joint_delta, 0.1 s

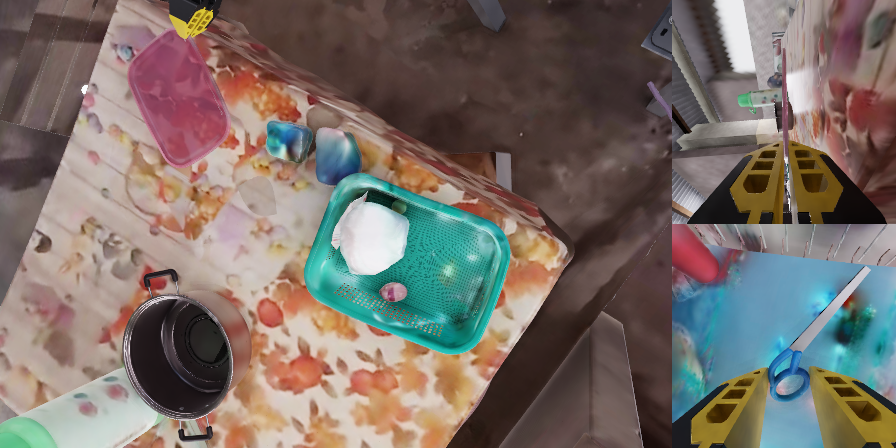R joints 4 122 135 -76 -5 -8, 490 -178 48, 45 12 -89, 24 -97 -1, 39. L joints 121 127 40 79 -63 84, -332 493 -127, -100 -7 -7, 7 -1 -100, 2. Camera -211 -134 696, -28 27 -92, 47 -80 -38

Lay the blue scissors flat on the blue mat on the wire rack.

R505517474520517514497 L500500500500500500498
